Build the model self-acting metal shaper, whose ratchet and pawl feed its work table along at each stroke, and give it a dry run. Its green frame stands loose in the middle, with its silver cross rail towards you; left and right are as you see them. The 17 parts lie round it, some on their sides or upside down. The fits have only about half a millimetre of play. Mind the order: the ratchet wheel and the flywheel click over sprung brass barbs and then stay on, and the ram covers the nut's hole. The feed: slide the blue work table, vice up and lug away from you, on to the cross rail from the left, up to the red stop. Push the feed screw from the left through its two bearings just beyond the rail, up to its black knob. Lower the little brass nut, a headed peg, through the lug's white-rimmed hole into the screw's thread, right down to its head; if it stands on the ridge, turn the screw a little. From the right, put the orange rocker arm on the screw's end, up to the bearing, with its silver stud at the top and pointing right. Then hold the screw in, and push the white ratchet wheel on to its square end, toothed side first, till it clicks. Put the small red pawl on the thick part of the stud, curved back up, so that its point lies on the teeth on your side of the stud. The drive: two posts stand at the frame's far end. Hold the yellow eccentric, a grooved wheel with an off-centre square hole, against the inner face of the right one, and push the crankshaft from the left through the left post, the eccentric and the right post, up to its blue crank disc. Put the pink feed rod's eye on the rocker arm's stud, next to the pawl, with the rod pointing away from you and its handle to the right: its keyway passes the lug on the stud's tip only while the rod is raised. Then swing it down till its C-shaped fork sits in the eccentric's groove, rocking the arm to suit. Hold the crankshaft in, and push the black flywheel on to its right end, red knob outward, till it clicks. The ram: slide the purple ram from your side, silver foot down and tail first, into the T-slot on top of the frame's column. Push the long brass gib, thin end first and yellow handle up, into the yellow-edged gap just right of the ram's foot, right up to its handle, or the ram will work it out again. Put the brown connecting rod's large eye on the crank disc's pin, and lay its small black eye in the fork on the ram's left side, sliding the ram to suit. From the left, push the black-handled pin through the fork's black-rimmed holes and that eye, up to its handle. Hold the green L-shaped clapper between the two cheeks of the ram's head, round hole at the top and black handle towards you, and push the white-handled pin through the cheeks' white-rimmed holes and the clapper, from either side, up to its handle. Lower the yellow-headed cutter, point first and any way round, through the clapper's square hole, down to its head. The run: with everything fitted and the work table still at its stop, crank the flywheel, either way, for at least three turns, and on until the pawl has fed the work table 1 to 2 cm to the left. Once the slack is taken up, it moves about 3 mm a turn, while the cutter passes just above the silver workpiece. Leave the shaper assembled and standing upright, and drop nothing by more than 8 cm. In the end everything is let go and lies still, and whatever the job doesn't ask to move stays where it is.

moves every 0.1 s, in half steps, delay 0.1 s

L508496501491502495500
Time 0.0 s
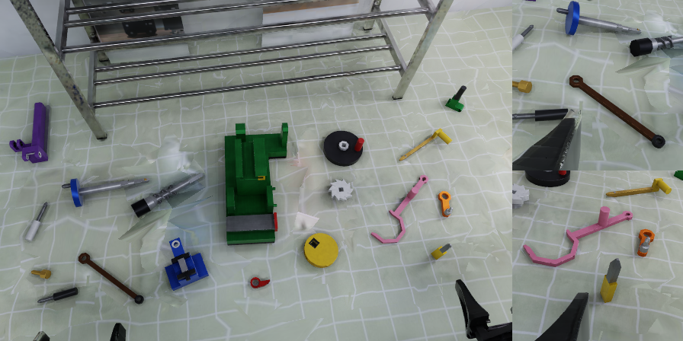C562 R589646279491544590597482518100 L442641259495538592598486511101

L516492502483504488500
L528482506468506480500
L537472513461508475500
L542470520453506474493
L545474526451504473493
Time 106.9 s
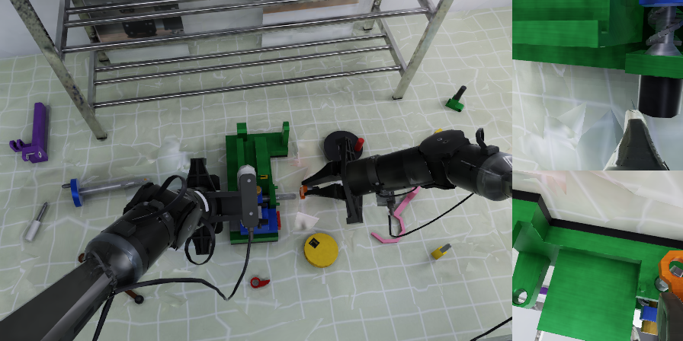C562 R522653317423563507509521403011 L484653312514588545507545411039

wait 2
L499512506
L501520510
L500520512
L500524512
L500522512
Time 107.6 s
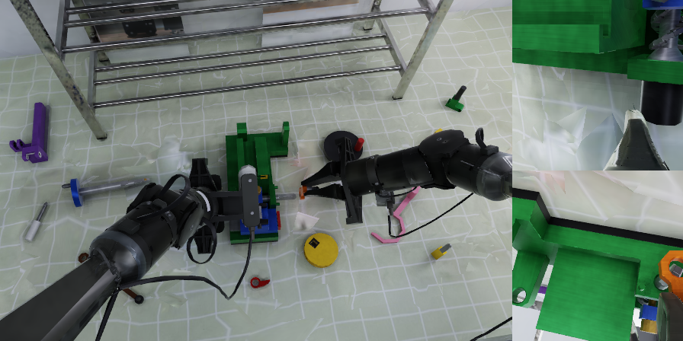C562 R521653317423563507509521403011 L484655313514588545507545411039

L498522512
L497516508
L497516508
L497516508
L497518510
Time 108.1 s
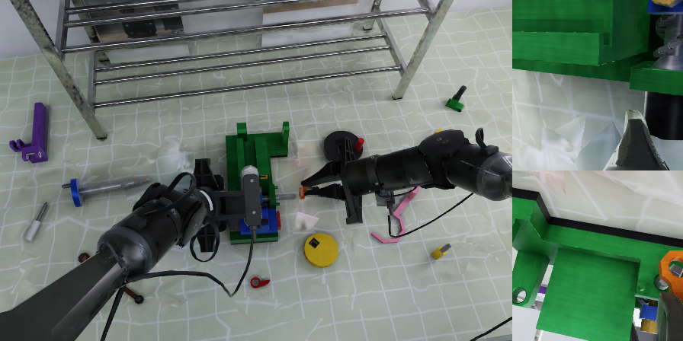C562 R521653317423563507509521403011 L485658315514588545507545411039

L499518510
L497514508
L495510505
L496508503
L496508503
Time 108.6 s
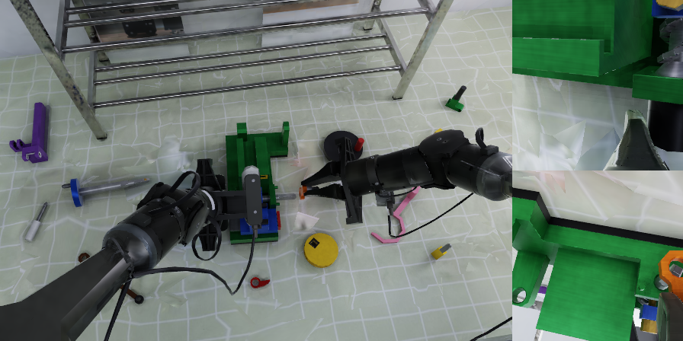C562 R521653317423563507509521403011 L486659316514588545507545411039

L496508503
L496506503
L498506502
L498502502
hold
hold
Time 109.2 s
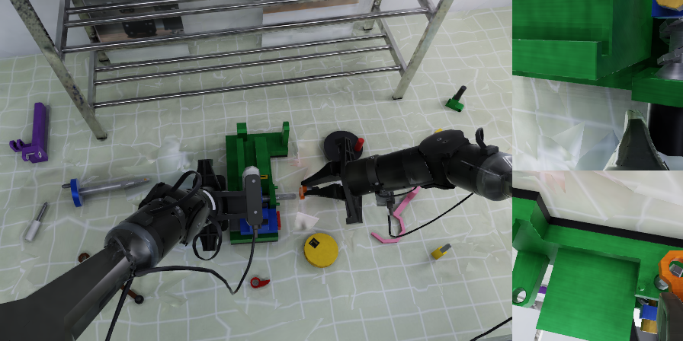C562 R521653317423563507509521403011 L486660316514588545507545411039

hold
L498502500500498500461
L500502500500498500461
L500500500500500500475
L500500500500500500475
L500500500500500500475
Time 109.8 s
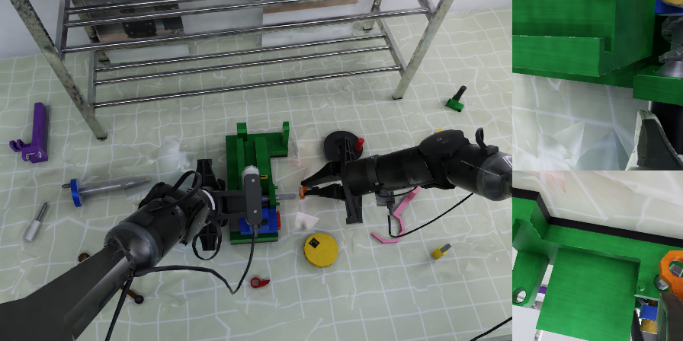C562 R521653317423563507509521403011 L485660316514588545507545411026

hold
hold
hold
hold
L502502498
L506502497
L506502497
L504502499
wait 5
R500502498
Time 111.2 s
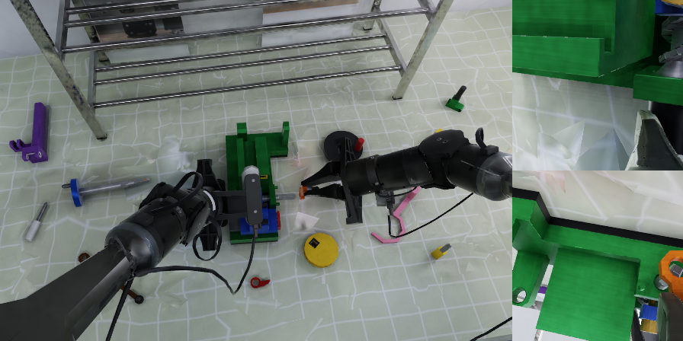C562 R521653317423563507509521403011 L485660316514588545507545411026

R499502496498498500490
R499502496
R497502494
R497504496
R496504497
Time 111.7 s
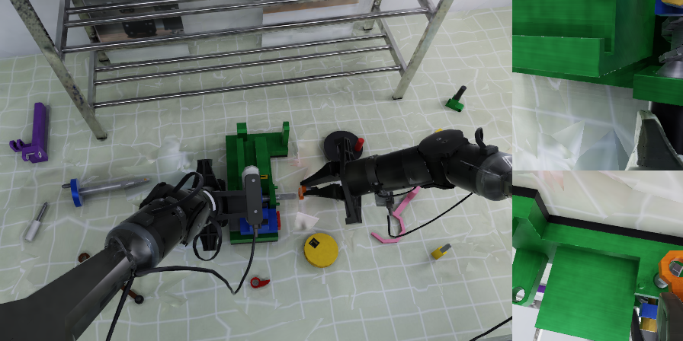C562 R521653317423563506509521403011 L485660316513588545507545411026

R496504497
R496504499
R498504500
R500504500
R500504500
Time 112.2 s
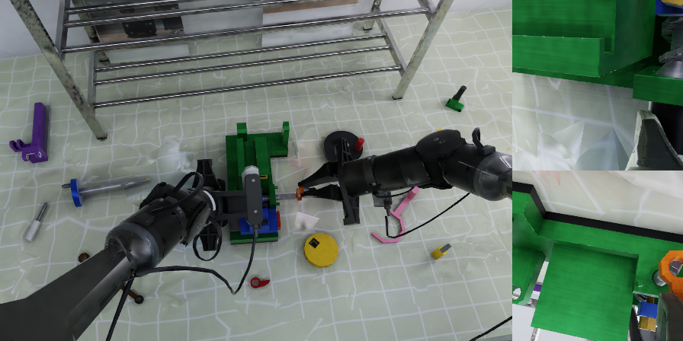C562 R520653317422563506510520403011 L485660316514588545508545411026

R500504500
R502504500
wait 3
R500502500
hold
R498504500
R498504500
R496504501
R494502501
R494500501
R494498501
R492498501
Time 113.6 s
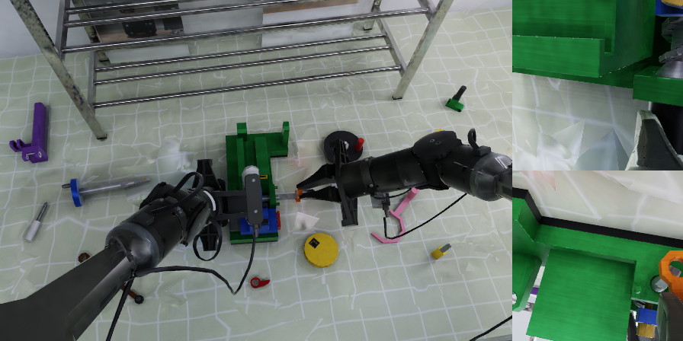C562 R519654316423563505510520403011 L485660316514588545508545411026

R492498503
R492498503
R492498501
R492498501
R490498501
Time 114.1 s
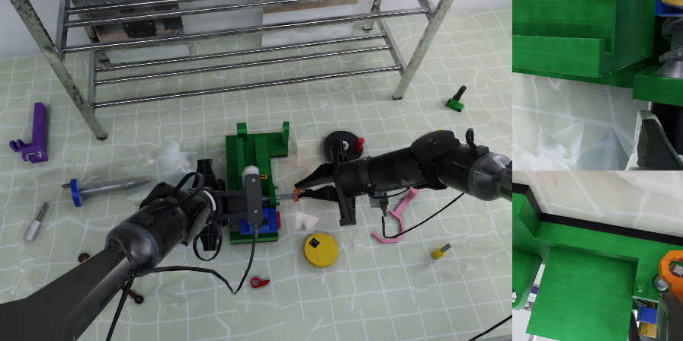C562 R519654316423564505510520403011 L485660316514588545508545411026

R490500501
R490498501
R494498501
R496498501
R496500501
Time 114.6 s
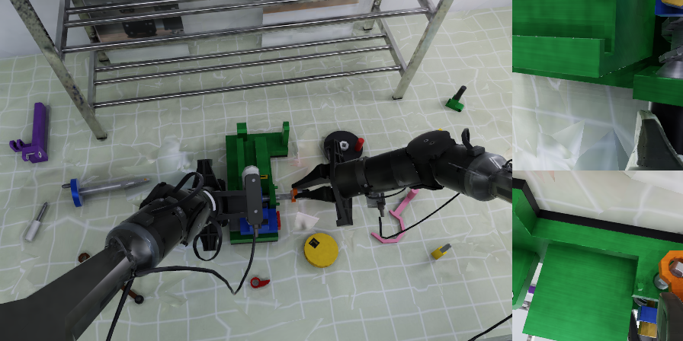C562 R517654316423564505510520403011 L485660316514588545508545411026

R498500502
R498498502
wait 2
R502500502500502502509
R504498503
R498500500
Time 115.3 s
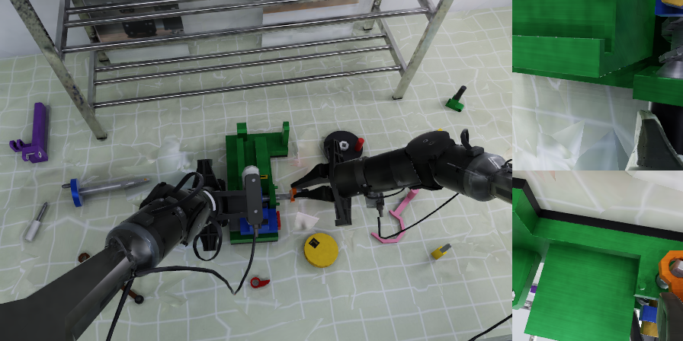C562 R517654316423563506509520402011 L485660316514588545508545411026

R494500499
R490500499
R486498498
R484498498
R484498498
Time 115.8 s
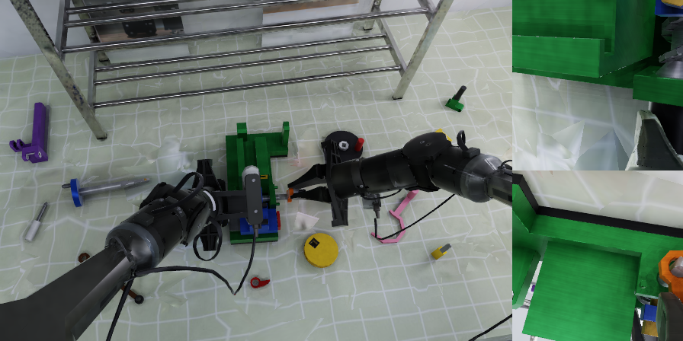C562 R515654316422563506509520402012 L485660316514588545508545411026

R488498500
R490498501
R492500499
R492500499
R492500501
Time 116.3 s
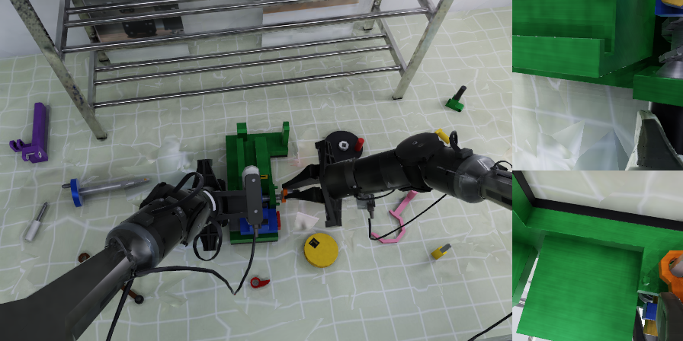C562 R513654316422563506509520402012 L485660316514588545508545411026

R494498501
R494496501
R494498499
R494498499
R494500499
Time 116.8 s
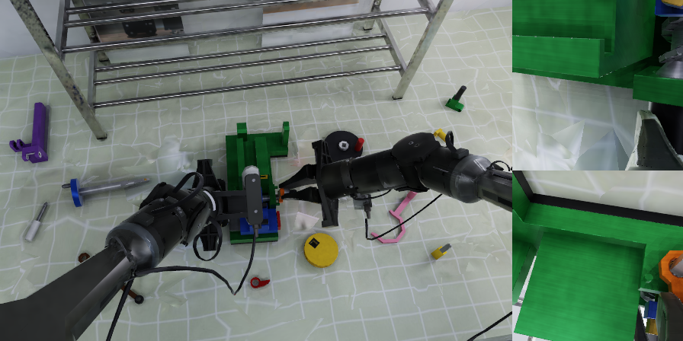C562 R512654316422563506509520402012 L485660316514588545508545411026

R494502499
R492500501
R492498501
R494498501
R494496499
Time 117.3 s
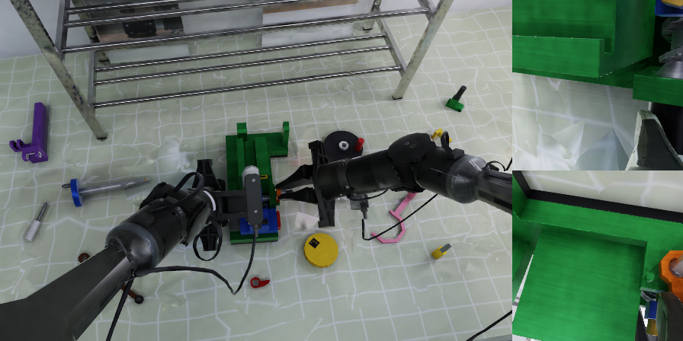C562 R510654316422563506509520402012 L485660316514588545508545411026

R496496499
R496496499
R496496499
R496496499
R496496499
R496496499
R496498499
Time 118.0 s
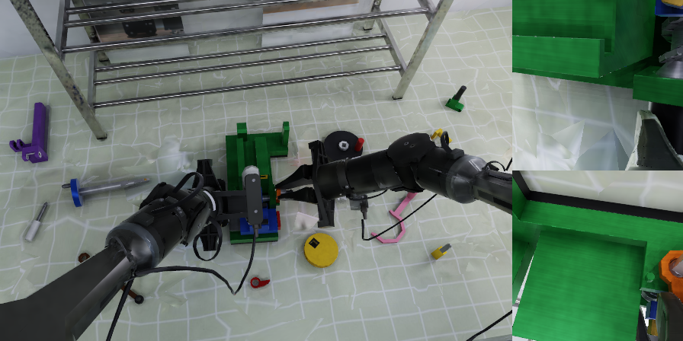C562 R510654316422563506508519402012 L485660316514588545508545411026

R496498499
R500498500500500500514
R502500500500500500509
R504500501
R508502501
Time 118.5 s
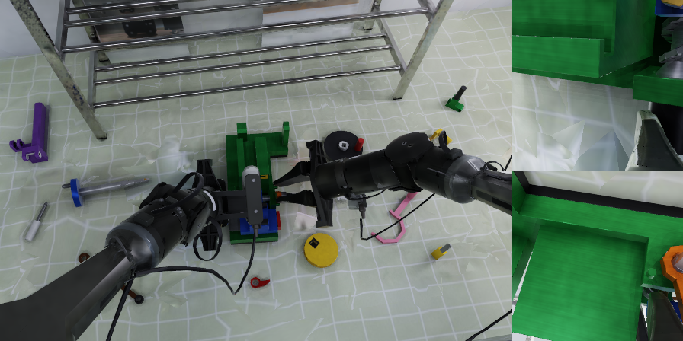C562 R510653316422563506509520402022 L485660316514588545508545411026

R508502501
R508502501
R508502501
R506502501
R504502499
R504502499
R504502499
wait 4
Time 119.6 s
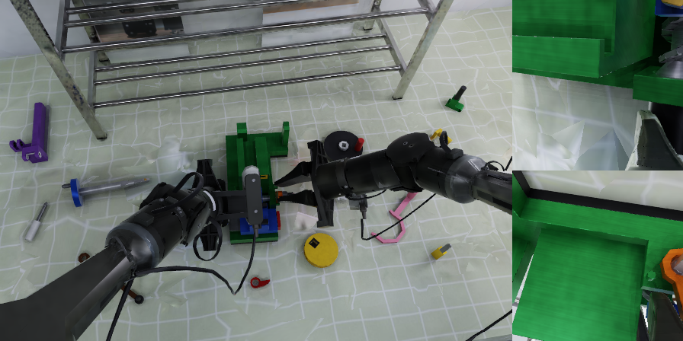C562 R510654316423563506508520402021 L485660316514588545508545411026

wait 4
L500500500500500500514
L498500500500500500509
L498500498500500500506
L497496496
L495496493
L495498493
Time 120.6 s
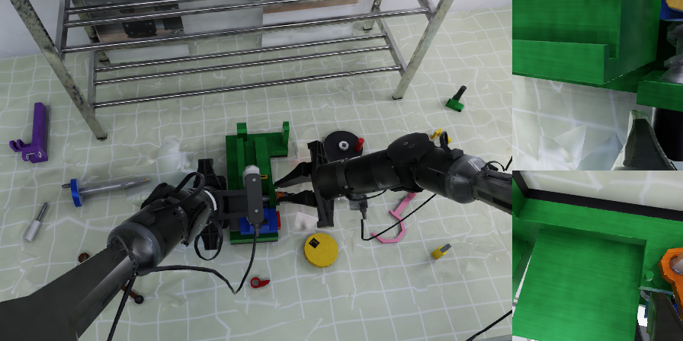C562 R510654316422563506509519402021 L486661316514588546508545411035

L495498493
L497496496
L498496498
hold
hold
hold
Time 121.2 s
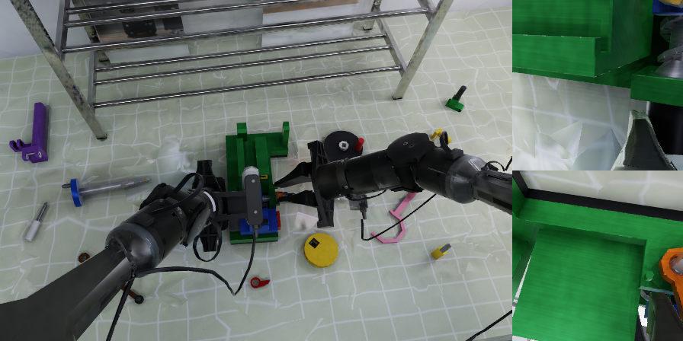C562 R510654316422563506509519402021 L485660316513588545508544411035

hold
R506494501
R514488500
R526476499
R534468498
R541464495
R543464494502500500500
